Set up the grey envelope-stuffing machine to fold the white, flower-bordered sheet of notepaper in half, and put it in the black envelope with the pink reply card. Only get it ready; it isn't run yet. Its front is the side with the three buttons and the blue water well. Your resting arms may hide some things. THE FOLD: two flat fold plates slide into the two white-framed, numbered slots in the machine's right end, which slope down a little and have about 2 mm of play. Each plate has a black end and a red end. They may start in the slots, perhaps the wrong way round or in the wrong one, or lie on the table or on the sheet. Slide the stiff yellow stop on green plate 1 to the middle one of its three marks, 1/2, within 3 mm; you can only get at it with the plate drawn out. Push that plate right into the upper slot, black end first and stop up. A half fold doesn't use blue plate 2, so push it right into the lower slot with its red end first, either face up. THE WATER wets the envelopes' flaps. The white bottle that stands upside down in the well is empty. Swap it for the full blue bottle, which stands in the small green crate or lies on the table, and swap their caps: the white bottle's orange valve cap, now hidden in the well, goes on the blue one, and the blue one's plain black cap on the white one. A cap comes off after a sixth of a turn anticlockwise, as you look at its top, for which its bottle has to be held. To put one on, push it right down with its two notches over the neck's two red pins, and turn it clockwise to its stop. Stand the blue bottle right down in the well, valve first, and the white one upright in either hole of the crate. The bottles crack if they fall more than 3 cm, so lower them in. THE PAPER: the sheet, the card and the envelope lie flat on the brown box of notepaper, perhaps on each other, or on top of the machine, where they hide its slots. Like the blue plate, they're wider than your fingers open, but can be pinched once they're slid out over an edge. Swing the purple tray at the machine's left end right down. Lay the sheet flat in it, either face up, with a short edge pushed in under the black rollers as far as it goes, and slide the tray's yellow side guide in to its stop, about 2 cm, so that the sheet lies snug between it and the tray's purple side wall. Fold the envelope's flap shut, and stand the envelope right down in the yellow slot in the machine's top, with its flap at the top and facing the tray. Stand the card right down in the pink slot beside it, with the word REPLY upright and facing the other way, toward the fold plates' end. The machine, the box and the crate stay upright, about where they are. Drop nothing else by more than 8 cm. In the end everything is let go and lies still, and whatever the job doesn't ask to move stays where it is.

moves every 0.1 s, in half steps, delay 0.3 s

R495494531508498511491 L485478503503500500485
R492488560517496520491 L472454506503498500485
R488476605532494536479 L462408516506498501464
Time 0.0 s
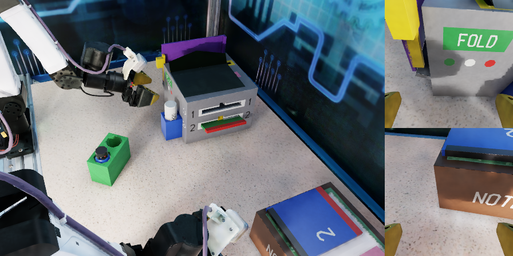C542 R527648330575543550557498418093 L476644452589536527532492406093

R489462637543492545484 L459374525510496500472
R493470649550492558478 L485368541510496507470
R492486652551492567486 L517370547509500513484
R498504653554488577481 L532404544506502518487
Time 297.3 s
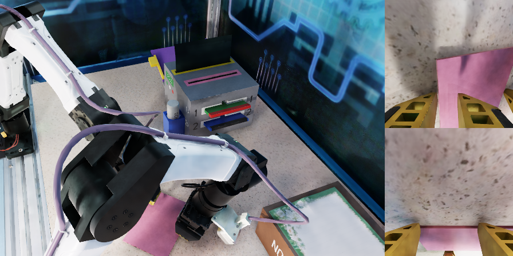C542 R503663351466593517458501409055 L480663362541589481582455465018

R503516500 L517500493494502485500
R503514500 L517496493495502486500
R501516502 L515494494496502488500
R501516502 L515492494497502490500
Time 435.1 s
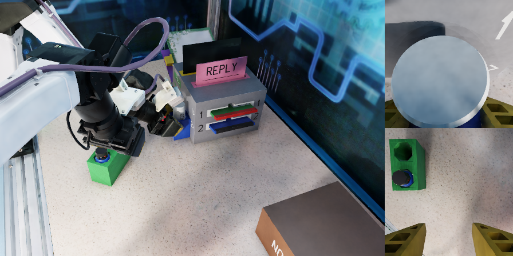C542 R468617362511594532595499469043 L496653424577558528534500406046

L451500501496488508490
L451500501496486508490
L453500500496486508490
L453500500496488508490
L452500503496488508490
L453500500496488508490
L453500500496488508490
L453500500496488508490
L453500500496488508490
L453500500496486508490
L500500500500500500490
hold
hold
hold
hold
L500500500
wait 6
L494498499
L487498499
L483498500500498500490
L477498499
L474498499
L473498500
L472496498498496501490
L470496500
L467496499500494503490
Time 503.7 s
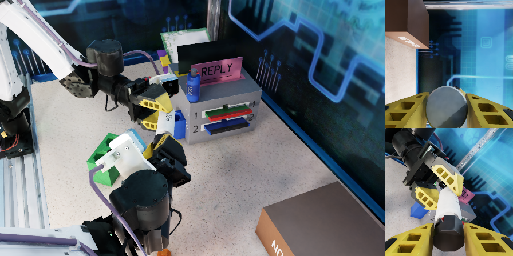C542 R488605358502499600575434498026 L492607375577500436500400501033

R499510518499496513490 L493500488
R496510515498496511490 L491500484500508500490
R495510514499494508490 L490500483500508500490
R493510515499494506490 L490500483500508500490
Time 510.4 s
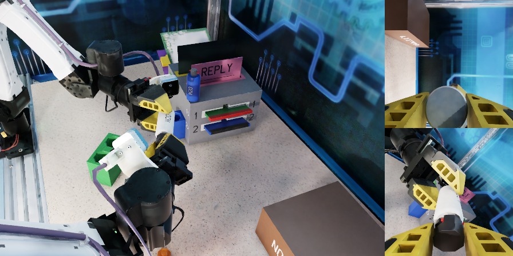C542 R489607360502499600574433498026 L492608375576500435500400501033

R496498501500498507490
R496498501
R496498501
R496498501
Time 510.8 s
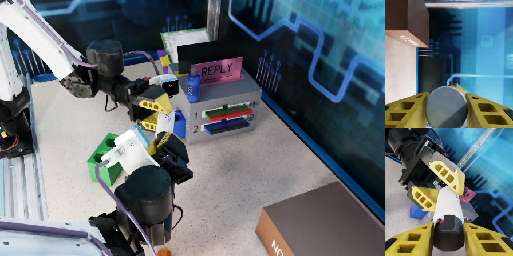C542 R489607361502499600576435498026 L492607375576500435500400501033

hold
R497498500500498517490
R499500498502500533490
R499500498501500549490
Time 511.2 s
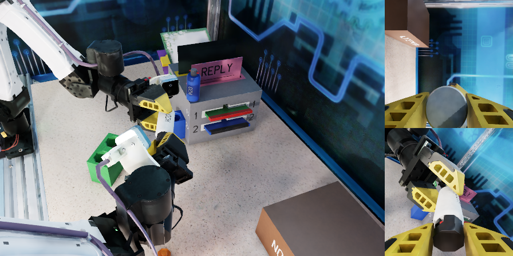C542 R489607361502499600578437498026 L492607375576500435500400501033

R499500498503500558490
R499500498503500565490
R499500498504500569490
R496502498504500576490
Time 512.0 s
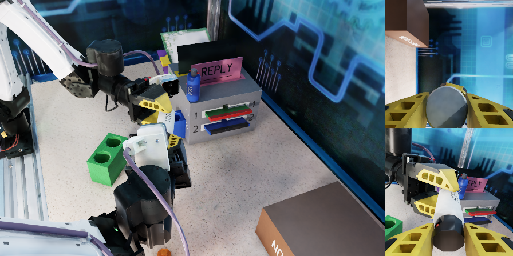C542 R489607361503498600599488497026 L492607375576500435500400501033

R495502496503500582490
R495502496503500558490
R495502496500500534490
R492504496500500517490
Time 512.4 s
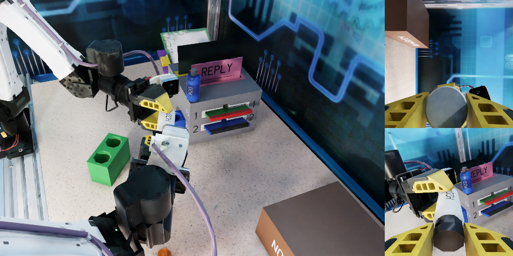C542 R489606361504498600595530497026 L492607375576500435500400501033

R492502496501500514490
R493504483501500504490
R493504470500500497490
R493504470
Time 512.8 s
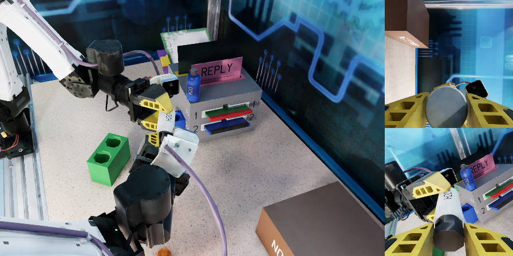C542 R490606361504498600592539497026 L492607375576500435501400501033

R492502476
R496502481 L500500507
R498502484 L502500509
R497502485 L500500507
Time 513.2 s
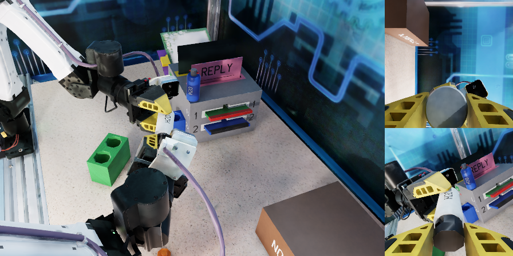C542 R489607359504498600592538497026 L492607373575500434501400501033

R498502484 L501500504
R498502487 L501500504
R500502490 L500500507
R504502492 L503500510
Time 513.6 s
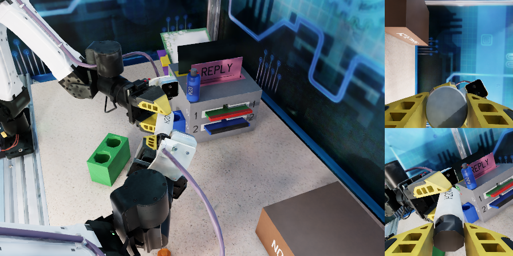C542 R488607359503498600592538498026 L491607373574500433501400501033

R505502496 L504500512
R505502496 L504500512
R505502496 L505500514
R506502498 L505500514
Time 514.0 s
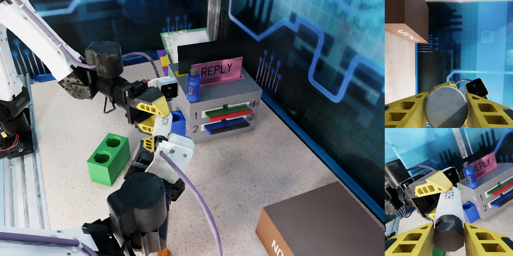C542 R488607358502498600592538499026 L491607372573500432500400501033

R506502498 L505500514
R506500498 L505500514
R506500498 L505500514
R506500498 L505500514
R506500498 L505500514
R506500505500500500490 L505500514
R508500511500496500490 L505500514
R508500511500496500521 L505500514
R508500511500496500521 L505500514
R508498511500496500518 L504500512
R502498516500494497500 L497500492
R499498516500494497500 L491500482497504502490
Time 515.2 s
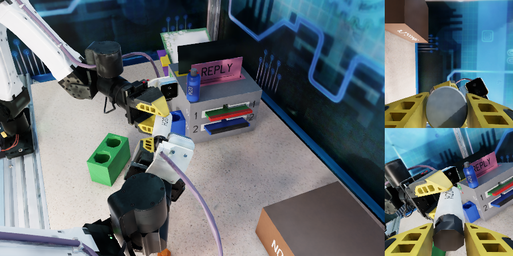C542 R488607357503498600592539498045 L492607374575500434499400499033

R497496510502496496500 L490500480497506502490
R495494506 L491500484497506502490
R494496505 L494500492
R497500480 L495504496488498501490
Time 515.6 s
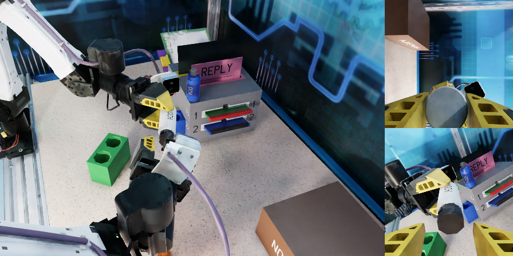C542 R490607358502498600592539499046 L492607375576500435499400499033

R499502454 L492510496478496501490
R493508450512510499500 L495506496482494499490
R484512455527520500500 L503498500488496497490
R477514472524516502500 L508486504492496493490
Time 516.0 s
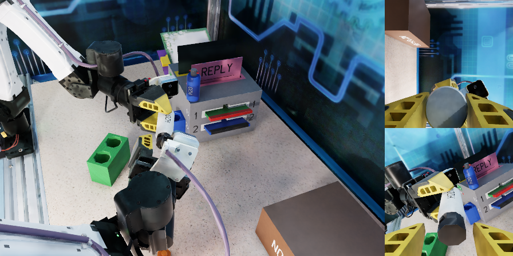C542 R490606357500497600592538501046 L491609374576499435501400502033

R492500486518514501500 L506484505495496494490
R506482488513514498500 L506490505496496495490
R507490490507512500500 L505492504
R507504492504510505500 L504494502
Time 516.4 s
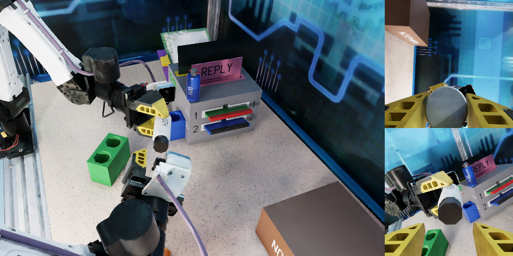C542 R487609353504489599593538500046 L490610374577497436502400507033

R507510492500510507500 L504498502
R505512494500508507500
R504510495499506506500
R503504498
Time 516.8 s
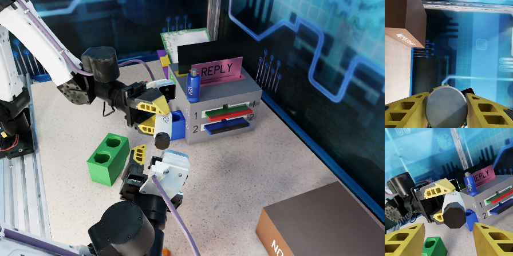C542 R487606352506485599593536499046 L491609374577495437500400508033

hold
hold
hold
hold
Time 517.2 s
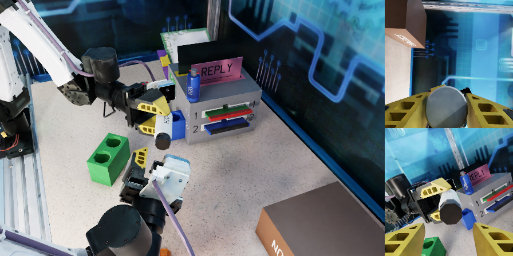C542 R488608351510485598592538497046 L491609374578495437500400508033

R501500514498496494518
R502500530497494490518
R505498541497494490510
R513494545498496491500
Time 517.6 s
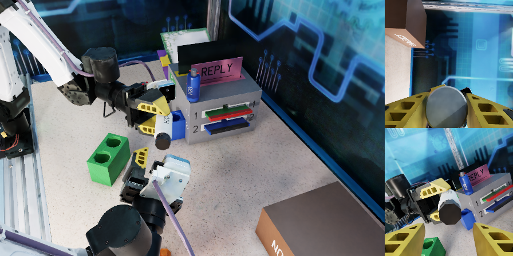C542 R488608352510485598592538497053 L491609374578495437500400508033

R518490541500500493500
R518494539
R518498529
R517500520
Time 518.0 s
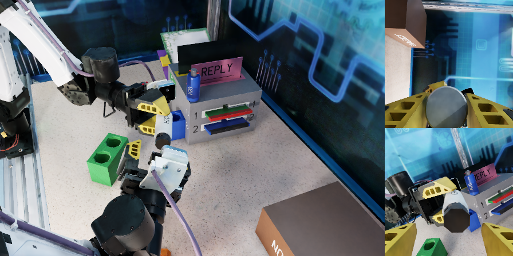C542 R487607357505485599594535501063 L491609374578495437500400508033

R517502513
R515502511
R513502511
R513502511
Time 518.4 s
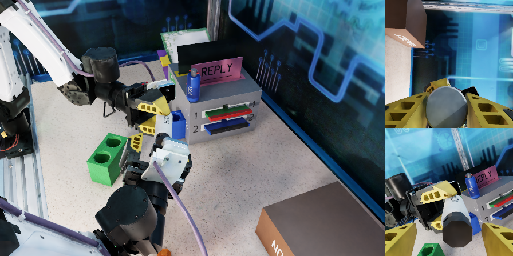C542 R487607359505485599594534500063 L491609374578495437500400508033

R512502509
R506502505
R502502503
hold
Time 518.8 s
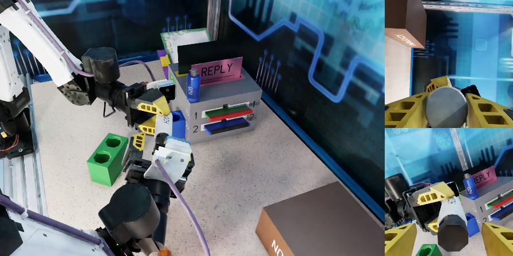C542 R489607360506485599594534499063 L491609374578495437500400508033

hold
hold
hold
R500498500500500500460
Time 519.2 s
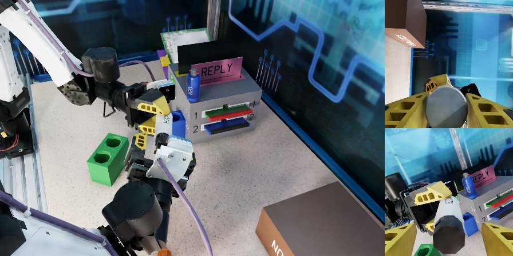C542 R489607361506486599594534499063 L491609374578495437500400508033

R500498500500500500460
R500500500500500500460
R499500498502500499474
R499500498502500499475
R499500498502500499475
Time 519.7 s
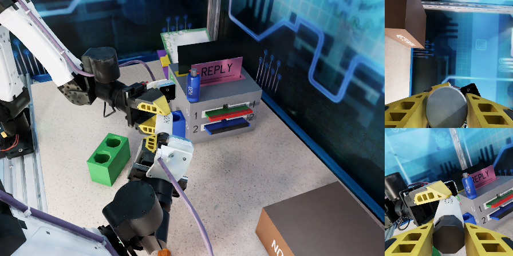C542 R489607361506486599594534499026 L491609374578495437500400508033

hold
hold
hold
hold
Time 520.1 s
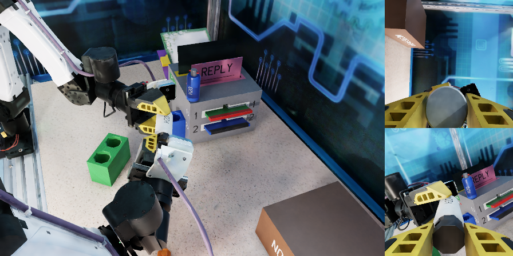C542 R489607361506486599594533499026 L491609374578495437500400508033

hold
hold
L499500498500502500519
L499500498500502500519
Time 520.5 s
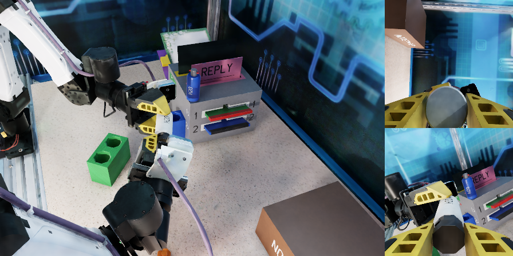C542 R489607361506486599594533499026 L491609374578495437500400508033

L499500498500502500518
hold
hold
hold
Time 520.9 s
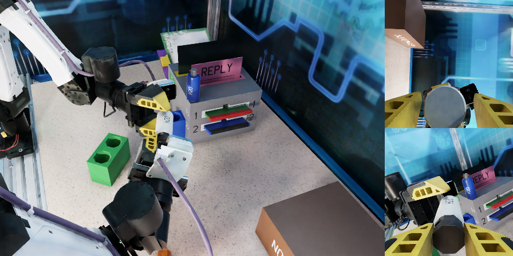C542 R489607361506486599594533499026 L491608374578495437500400508051

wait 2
L477504517
L454506536
L432510550
L418498560
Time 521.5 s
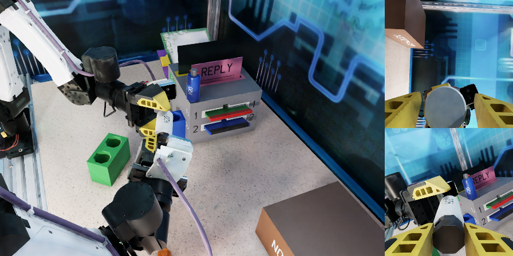C542 R489607361506485599594533499026 L491608374577495437500400508051

L442480563517490483500
L467478564535480470500
R511494532490500507490 L487484584566464459500
R523492562482502513490 L494504604588450458500
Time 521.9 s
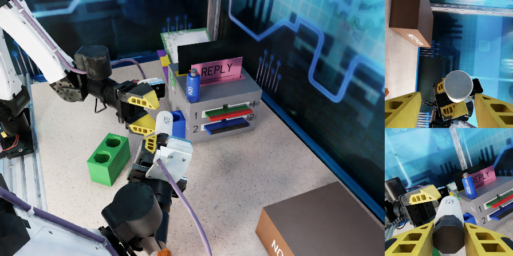C542 R489607360506486599594533499026 L483612383579498438502400506051

R531492606468502521490 L494518624606440459500
R535494628456504525490 L493526632616434465500
R518522636437506526490 L485536635623434475506
R502556635421506528490 L476538637629434483506
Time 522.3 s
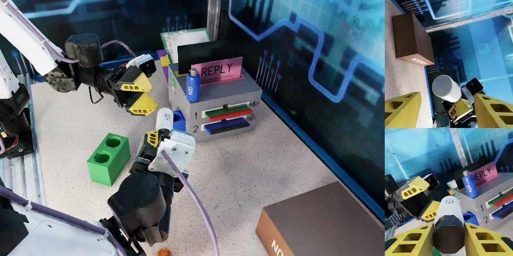C542 R490605368504490599593537500026 L482607396587495452480406472051

R466588616403504524490 L467540638631436493500
R438600595391500518490 L459542637633436502500
R405600550384492503490 L457544621621444510500
R384596511378486493490 L458544605606450516500
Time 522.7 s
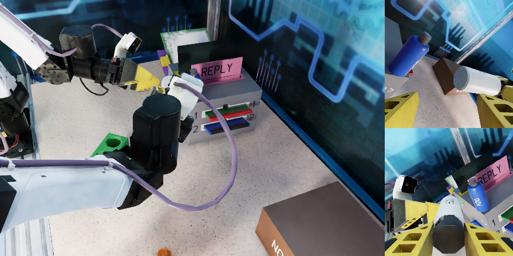C542 R489601393503515599589544491026 L481608415598500479483441421056

R374590456377478481490 L468540571575466517500
R373582417377472474490 L475534543545478514500
R379566378383466469490 L481532524524486512500
R394552352388462466490 L480528517513490511500
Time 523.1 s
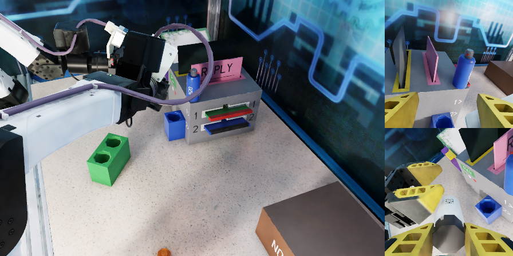C542 R472607406498559581591534477026 L477610430600504503504489401056

R426556356408468469490 L482524516507490510500
R454558370423474472490 L481524514504490509500
R483564403445484483490 L485518511502492506500
R500562436463490490490 L492510509501494504500
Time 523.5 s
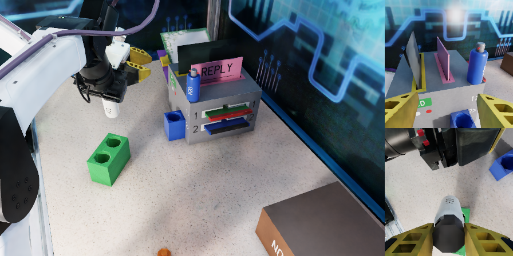C542 R452612395497589546598510486026 L477611431600506506506498400056

R504550458475494493490 L496504505
R502532466482496496490
R502512479489496498490
R500506483492496499490
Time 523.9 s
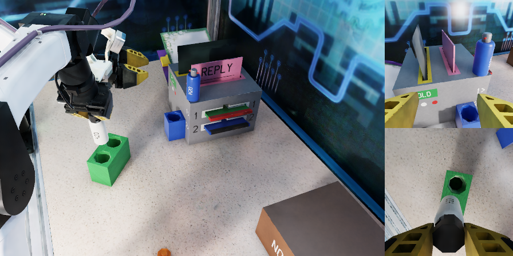C542 R450621385502596529599501490026 L475614433599509510510500400056

R497506482492496499490
R499506481490496500490
R497506482490496500490
R497506482491498502490
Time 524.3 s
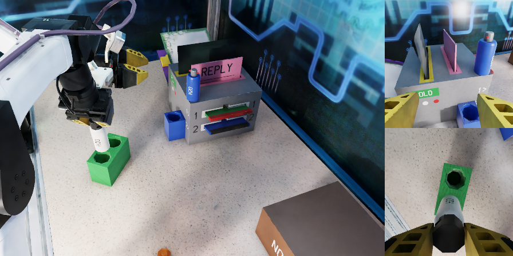C542 R450621385502596528599500490026 L475614433599509510510500401056

R498506487493498500490
R498504491
R499502496
hold
